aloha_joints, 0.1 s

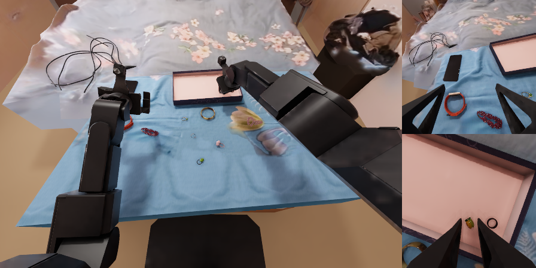R joints -56 1 47 -25 -38 9 47, 764 -70 26, 39 21 -90, 46 -89 -1, 30. L joints 10 -10 1 101 1 -2 -53, 613 268 139, 84 9 -53, 0 -99 -16, 99. Torso joints 69. Base. Camera 217 26 550, 51 0 -86, 1 -100 0
[0.169, -0.168, 0.014, 1.754, 0.017, -0.034, -0.920, 0.99, -0.970, 0.019, 0.827, -0.434, -0.657, 0.160, 0.822, 0.30, 0.069, 0.000, 0.000, 0.000]

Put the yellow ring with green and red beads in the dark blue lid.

[0.169, -0.168, 0.014, 1.754, 0.017, -0.034, -0.920, 0.99, -0.986, 0.003, 0.835, -0.372, -0.657, 0.181, 0.798, 0.31, 0.069, 0.000, 0.000, 0.000]
